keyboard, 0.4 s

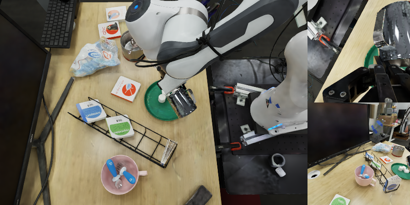R 96 676 326, 38 92 -11, -82 28 -49, 6. Camera 851, 0 93 37, 100 0 0

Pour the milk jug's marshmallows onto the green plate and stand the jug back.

> d3 r58 s40 i10 q5 j11 x6
